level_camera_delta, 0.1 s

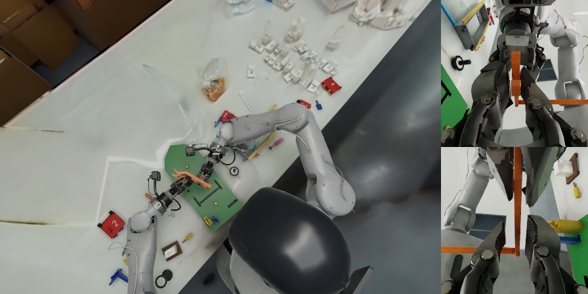R -87 985 151, -49 3 -87, -10 99 9, 23. L -134 980 173, 70 0 71, 9 -99 -9, 6. Camera 1186, 0 95 30, 100 0 0

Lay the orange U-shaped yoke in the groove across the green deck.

R508500515499501500501 L500500500500500500494
